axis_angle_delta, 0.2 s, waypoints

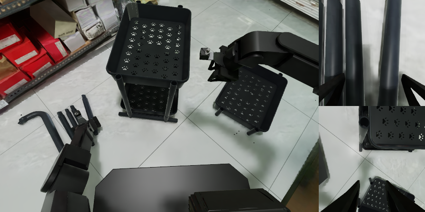R 467 -137 498, 23 28 -93, 97 -17 19, 42. L 463 452 26, 48 25 -84, 47 -88 1, 93. Camera 131 85 951, 43 -6 -90, -6 -100 4

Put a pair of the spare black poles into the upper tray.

right position: 0.1 0.0 0.1; rotation: 0.36 -0.48 0.80 0.2; gripper: 4.2
left position: -0.2 -0.5 -0.7; rotation: 0.04 0.70 -0.71 1.2; gripper: 9.4
